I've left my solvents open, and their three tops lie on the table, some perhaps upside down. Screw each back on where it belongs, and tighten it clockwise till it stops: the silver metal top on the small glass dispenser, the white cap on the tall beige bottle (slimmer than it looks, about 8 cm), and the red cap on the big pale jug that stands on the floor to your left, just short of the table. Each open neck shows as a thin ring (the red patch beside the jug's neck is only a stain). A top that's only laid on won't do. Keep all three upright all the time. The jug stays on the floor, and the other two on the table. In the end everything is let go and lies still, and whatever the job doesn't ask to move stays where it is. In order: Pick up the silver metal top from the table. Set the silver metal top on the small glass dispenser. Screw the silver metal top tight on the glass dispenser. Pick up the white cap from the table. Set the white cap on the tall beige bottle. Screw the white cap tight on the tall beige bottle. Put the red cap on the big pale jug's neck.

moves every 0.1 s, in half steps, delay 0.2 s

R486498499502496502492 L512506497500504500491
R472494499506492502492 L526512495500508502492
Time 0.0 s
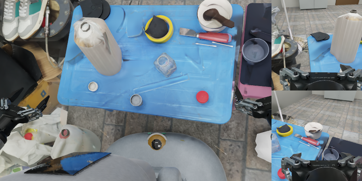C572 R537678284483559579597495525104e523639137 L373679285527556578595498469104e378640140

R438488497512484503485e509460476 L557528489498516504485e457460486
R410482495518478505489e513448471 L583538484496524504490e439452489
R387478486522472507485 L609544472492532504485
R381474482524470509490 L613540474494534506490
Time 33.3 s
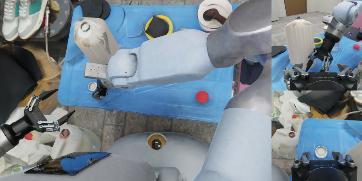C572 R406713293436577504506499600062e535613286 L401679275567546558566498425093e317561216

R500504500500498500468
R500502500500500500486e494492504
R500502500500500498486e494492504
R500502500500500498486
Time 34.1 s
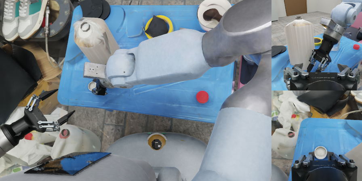C572 R405714293437578504505500600034e535613286 L402678276568545558565500424092e317561216

R523418479477518527490 L535456516520508493492
R537418472466524536490 L535458516522508491489e491524478
R536416468460526544490 L529464513520508491493e489528477
R547428476456526544490e605532406 L521472511518506493489
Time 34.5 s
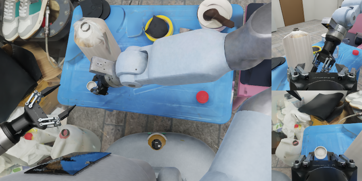C572 R410699290425566501515516598034e548613278 L407671279572535559561507421079e316563214

R547428480454524544490e589532405 L517476509516504495492
R548430493452522545490 L519480509516504495489
R550430499452518545490 L519480509518506495492
R553434513450516543490 L520480509518506493495
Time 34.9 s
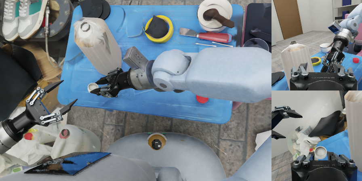C572 R419684285407537497519553583034e566617262 L411665281576525560558515420067e314569212

R553434519450514543490 L523482511518504493500
R552434531452510543490e520524457 L529482515520504493500
R552434537452508541490e510526465 L533482518522504495500
R543438550456506536490 L541482526524504495500
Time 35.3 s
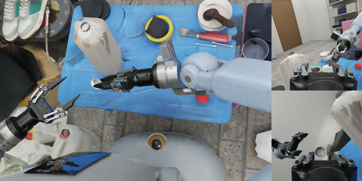C572 R430670286400505497502583556034e572619252 L416662283579513559556523420062e312578211

R535440552460502534490 L550482531524504493500
R516458541473502523490 L544486530516502493500
R504478530487502513490 L534492528510500495500
R499488514494500506490 L519494515506500500500
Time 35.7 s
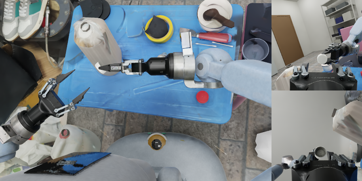C572 R437658295402481502483593531034e572623250 L425659288581502558555532423062e311590210

R498494508 L508496506
R498496504
R498496502 L502496502
R498496502 L502496502
